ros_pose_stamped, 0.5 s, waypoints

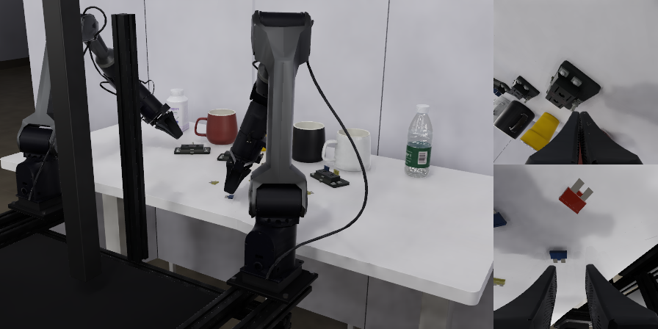R 188 -78 36, -19 32 -93, -89 -45 3, 27. L 414 267 45, 31 -63 -71, 44 76 -48, 0. Camera -826 -796 500, 79 53 -32, 56 -83 0
right_pose: {position: {x: 0.1877, y: -0.0781, z: 0.0360}, orientation: {x: -0.834, y: 0.518, z: 0.168, w: 0.089}}
right_gripper: {position: 0.0265}
left_pose: {position: {x: 0.4145, y: 0.2670, z: 0.0451}, orientation: {x: 0.166, y: 0.910, z: -0.305, w: 0.226}}
left_gripper: {position: 0.0000}

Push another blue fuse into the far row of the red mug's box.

right_pose: {position: {x: 0.1971, y: -0.0719, z: 0.0436}, orientation: {x: -0.828, y: 0.525, z: 0.164, w: 0.110}}
right_gripper: {position: 0.0276}
left_pose: {position: {x: 0.4133, y: 0.2642, z: 0.0436}, orientation: {x: 0.161, y: 0.906, z: -0.318, w: 0.230}}
